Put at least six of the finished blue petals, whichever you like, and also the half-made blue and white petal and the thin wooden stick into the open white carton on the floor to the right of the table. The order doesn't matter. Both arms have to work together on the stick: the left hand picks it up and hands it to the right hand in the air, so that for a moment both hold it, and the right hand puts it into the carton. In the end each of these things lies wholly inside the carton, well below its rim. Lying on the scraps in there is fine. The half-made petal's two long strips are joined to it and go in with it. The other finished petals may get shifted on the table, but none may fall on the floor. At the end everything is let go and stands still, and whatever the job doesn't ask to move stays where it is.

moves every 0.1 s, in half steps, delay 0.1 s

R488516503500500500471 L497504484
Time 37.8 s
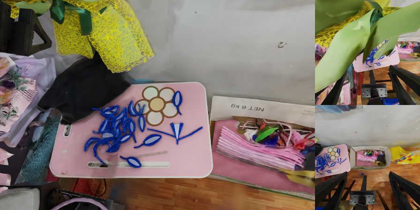C563 R588563290510587549598499480090 L431565321509589546598501478090

R476532507498500500471 L494508468500502500500
R447568516498498500485 L489518441502506500500
R425588526500500500500 L484522423504508498500
R412606536502502500500 L488542425504512498500
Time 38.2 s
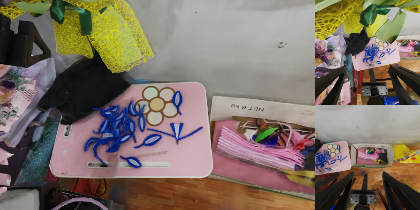C563 R581572291507590544599500484061 L430568315509589545598501478090

R414608544504506498500 L493558438504514496500
R415608552506508498500 L502578464502518496500
R415608556506510500500 L505582486506518496500
R415610560506510500500 L508582506510520496500
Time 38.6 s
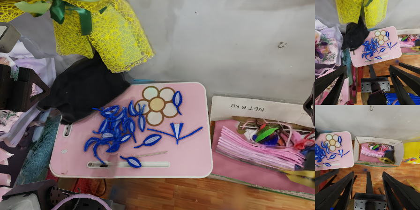C563 R564593293505593537600499491061 L428580303511590542597500475090

R411616560504508502500 L507580518512518497500
R407618558504508502500 L507576524514516499500
R403616559504506504500 L507574528516514499500
R401618559504506504500 L505556526516512499500
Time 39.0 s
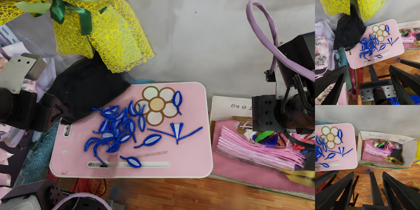C563 R549615298505595531600498493061 L429597302516591539595498468090

R399618559504506504500 L503536526516508499500
R399620555504504504500 L501510526516506499500
R397620555504504504500 L501496522514504499500
R391614561506504506500 L501490516512504499500
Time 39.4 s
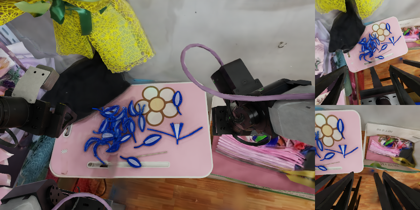C563 R532641302505597523600496496061 L429604303517589542594499465090

R387610569508504506500 L503492512508502498500
R385612565508504506500 L504494508506502498500
R389618557504502506500 L504494506506502496500
R398614547504504504500 L504496504
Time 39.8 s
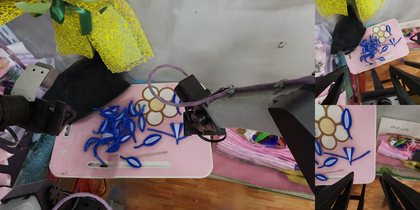C563 R514661310503597522600498498061 L429604305517588544593500464090

R406608540504504502500 L502498502
R431578529506506502500
R453554520504506500500
R479526513504506500500
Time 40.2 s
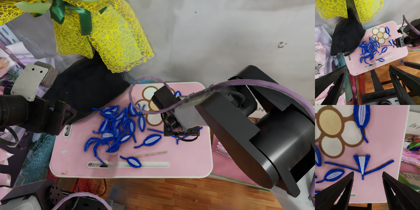C563 R502675314501597523600499498061 L429603305519587546593499464090

R493512512504506498500
R502508504
R504508502
R502510500
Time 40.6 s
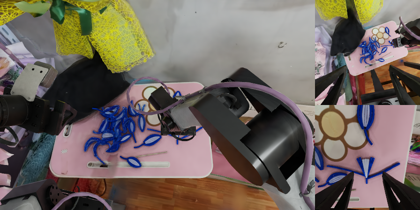C563 R500676316500597524600501496061 L429603305519587546593499464090

R502510500
R502508500
R502506500
hold
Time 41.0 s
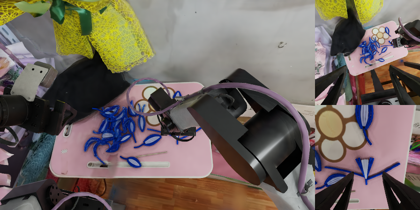C563 R500677316502597524600499495061 L429603305519587546593499464090

hold
hold
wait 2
R496512498498498500495
R494524500500498500495
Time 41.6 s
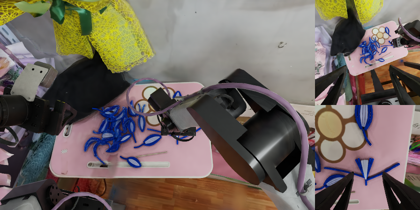C563 R500678316502597525600499495059 L429603305519587546593499464090

R492534498500498500494
R492536496
R492530498
R492524504
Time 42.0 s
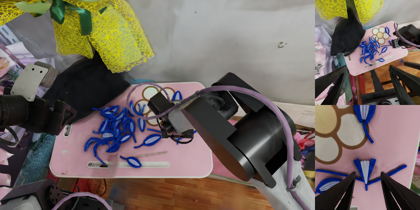C563 R499684315503597524600498496054 L429603305519587546593499464090

R498518502500500502500
R502518498
R508522490496500498500
R511528486494500498500
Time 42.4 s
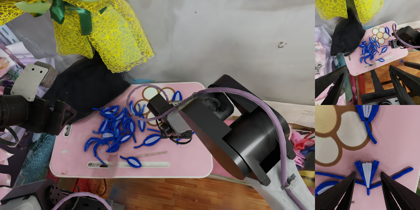C563 R498685316502597525600499496054 L429603305519587546593499464090

R513532483494500496500
R517536479492500496500
R517534479492500496495
R517530479492500496495
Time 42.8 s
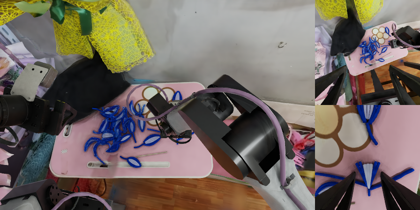C563 R498685316502597525600499496051 L429603305519587546593499464090

R517526483494500496494
R517520485494500498494
R517520485494502496494
R519522483494502496494
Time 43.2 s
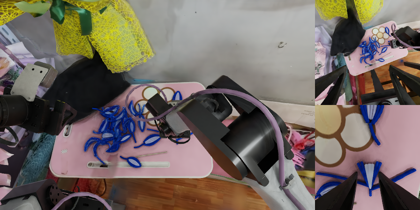C563 R497685316501597526600500497043 L429603305519587546593499464090

R519522483494500496494
R523522483494502496494
R523520483492500494494
R523520481492500494494
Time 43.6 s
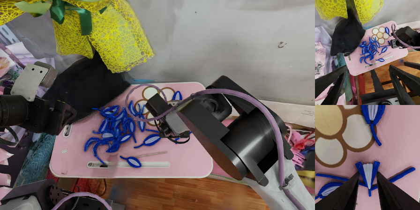C563 R496685317500597526600501497037 L429603305519587546593499464090

R521520479492500494495
R521520479492500494495
R513492489494500496507
R504462498496500498500
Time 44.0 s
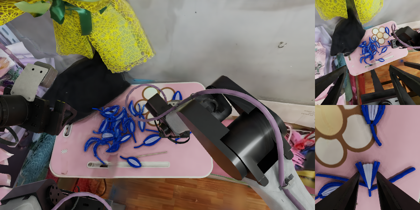C563 R496685317500597526600501497036 L429603305519587546593499464090

R544438494
R584414494
R630410494 L510516496500506500460
R642416513506498504500 L518534495502512500460
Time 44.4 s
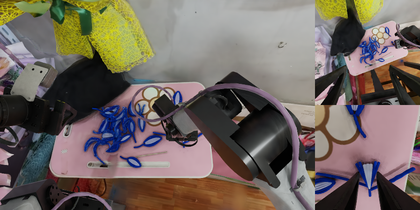C563 R510681311506598520600495494036 L429604305519587545593499464071

R637438521510494508500 L543574488508534496460
R631458520512488511500 L563600489516556495472
R627476520513486513500 L581620490525584487482
R625486524515484513500 L590622496533602482495
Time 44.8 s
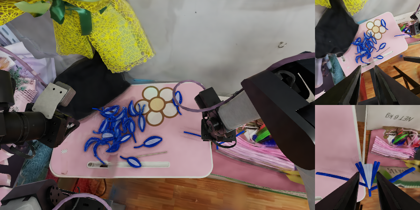C563 R538678307508598516599494491036 L436622298530587538584495446023

R619506530518482511500 L594614506537610476500
R614524535520482511500 L594608510541614472500
R598560535520480509500 L589596522547604472500
R589594522514480507500 L585592528551594470500
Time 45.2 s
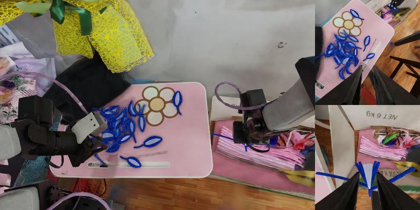C563 R561684308505598519599497490036 L448646291557581513546482413023

R565620517512480507500 L579586530549570476500
R551624532516482507500 L571584533545548480500
R530628549522484505500 L566580537539528486500
R518630553522486505500 L562582539533514488500
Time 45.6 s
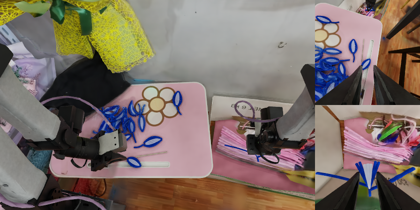C563 R572706303503599515600498493036 L457661289566575502518487402023

R506624548520488503500 L550564540529504489500
R500614542516490505500 L540546542523498489500
R498576538514494505500 L526516541518494491500
R498546538512496505500 L518502533512496493500
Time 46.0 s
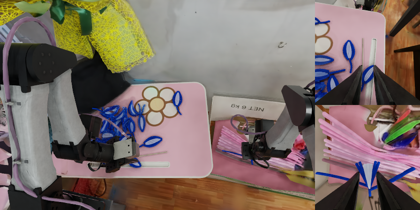C563 R573733304503598519600498497036 L464674292568573506513497401023

R498512534512496505514 L511494517506498494500
R496496536512496505514 L510498504
R497488528510496504509 L508498496
R497488526508496504500 L508500494
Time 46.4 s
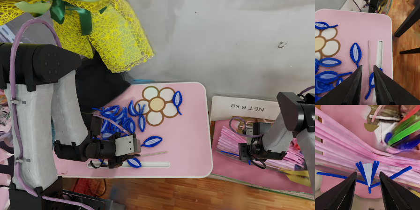C563 R574735306503598521600498497049 L464674294568572510514501401023

R497488524508496504500 L506500494
R495488522506496504500 L504500494
R497488522506498504500 L504500494
R499488520506498502500 L502500492
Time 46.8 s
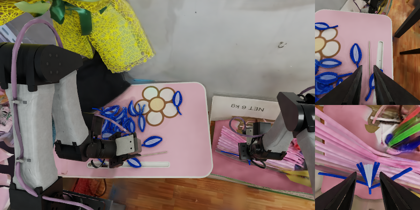C563 R573735306501598522600499498049 L465674295569572510514500401023

R501488520 L502500494
R501490518
R501490516
R501490514
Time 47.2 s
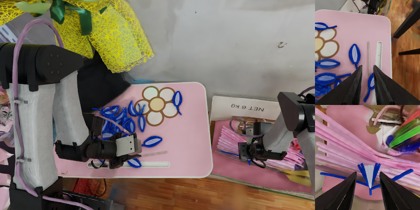C563 R573735307500597523600500499049 L465674294570571509514499401023

R501490512
R502492510
R500496504
hold
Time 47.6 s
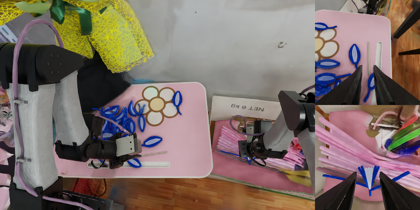C563 R573734309500597525600500499049 L465674294570571509514499401023

R498502494
R500502494
R500502496
R500502496
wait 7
L506510500
L510522500
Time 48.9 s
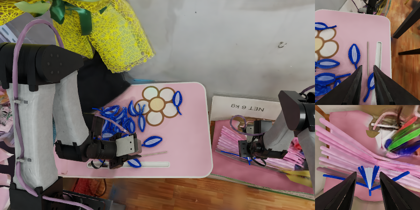C563 R573734309500597525600500499049 L465674294570571509513499401023

L514532501
L514534505
L513534513504496500500
L513532517506494500500
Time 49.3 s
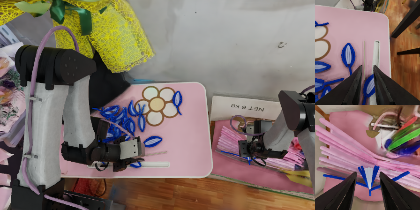C563 R573734309500597525600500499049 L468679291570571505511496401023

L507532516506494500500
L501530516506494502500
L491524512506494504500
L486520505504496506500
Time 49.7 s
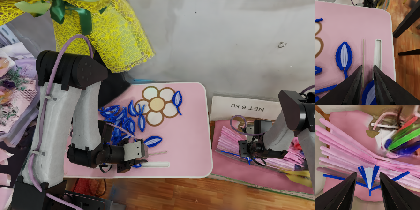C563 R573734309500597525600500499049 L469684292571570506512496401023

L480520497500496508500
L478522493498496510500
L475526489495496512500
L471528483493496516500
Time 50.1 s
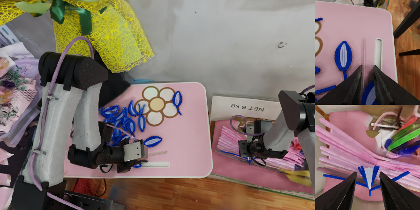C563 R573734309500597525600500499049 L469684291572569506512497401023

L473528487495496516495
L473526487493496516495
L476524489493494516495
L479524487493494516495
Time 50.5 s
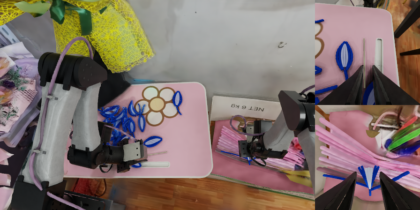C563 R573734309500597525600500499049 L469684292572569507511499401017

L479524487491494516495
L477524485491494516495
L477524485491494514495
L479524483489494514495
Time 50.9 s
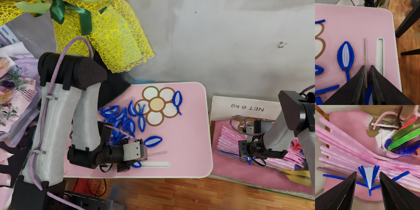C563 R573734309500597525600500499049 L469684293572569508511500401009

L479522481489496514495
L479522479489496514495
L479522477487496513500
L481522477487496513500
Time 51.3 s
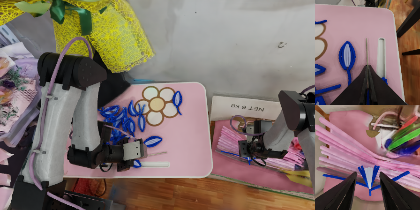C563 R573734309500597525600500499049 L469684293572569509512501401002

L481522477487496513500
R500482500500500500495 L491490488492496508500
R500464498500500500495 L500458498498496504508
R500414504500500500494 L514410507498492502500
R503368522504500500494 L531368525502492496500
R506332540506510500494 L575374558507482486500
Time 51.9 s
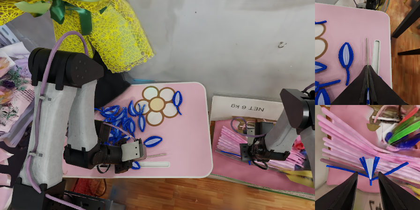C563 R572726303500598519600501499041 L470674292570571508513498401002

R508322546506520498495 L607400575505472480500
R504326536498538500500 L632450578499462474500
R503332514488554501500 L642468597501454470500
R494338496478566505500 L641472617510450466500
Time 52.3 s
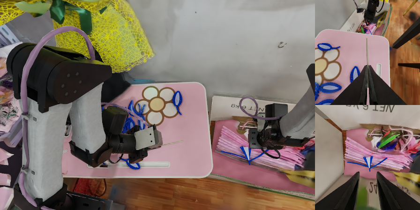C563 R573697311502597522599501485036 L489665299575565513519498402002

R489340483472576507500 L634468620512452467500
R477342477467584510500 L599466599511460473500
R467344472465588512500 L569468575509468480500
R445350477465590514500 L532476550507476486500
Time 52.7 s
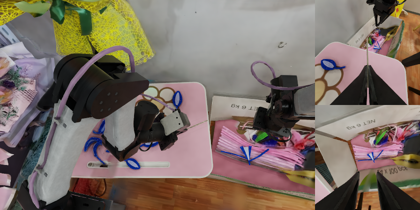C563 R570671314503599513587503451036 L507664312578556528534498406002

R427354479467590516500 L514480533506484490500
R395378483469586519500 L507484522506490492500
R373400486471582519500 L507480520508492492500
R352438491475568517500 L509478520510494492500
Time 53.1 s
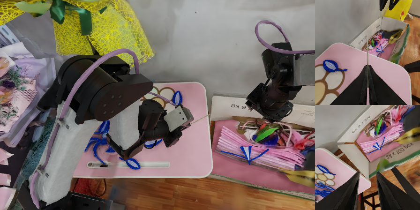C563 R559653317499600504566504425036 L508664314577556530539497408002

R344464499479558513500 L509478518510496492500
R350502505484542507500 L509478516510496492500
R357536507486532503500 L509482512508498492500
R398562501486522499500 L508488508504500494500
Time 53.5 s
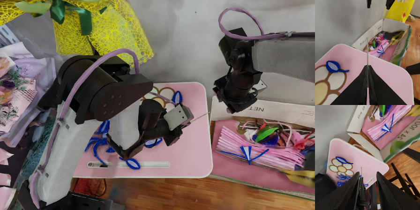C563 R530648321492600500547504412036 L508662316578553534541499409002

R434570501490518500500 L504494504
R470560503494514498500
R488550509498512500500
R493528512502506500500
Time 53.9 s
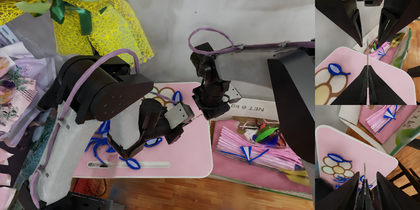C563 R522658319492600494543498410036 L509661316578551535541500409002

R495512514
R495504512
R498502510
R498502508
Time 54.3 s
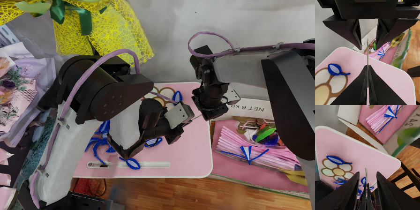C563 R521660320492600495542499409036 L509661316579551535541499409002

R498502508
R498504506
R502504502
R502504498
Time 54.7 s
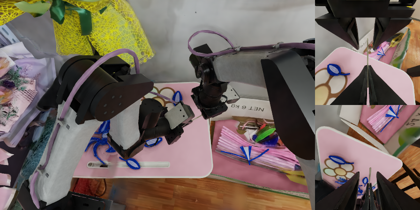C563 R521660321492600496541500409036 L509661316579551534540499408002

hold
hold
hold
R502500500500500500463
R502500500500500498463
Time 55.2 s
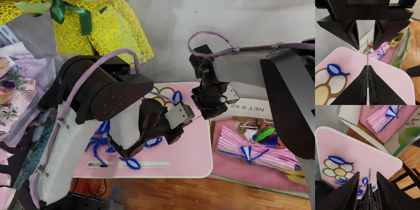C563 R521660321492600496541499409015 L509661316579551534540499408002

R502500500500500500485
hold
hold
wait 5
L500500498500500500514
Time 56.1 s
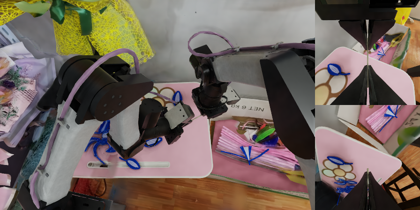C563 R521660321492600495540498409002 L509661316579551534540499408002

L500500498500500500514
L500500500500500500509
R500500494
R502500494 L500498502
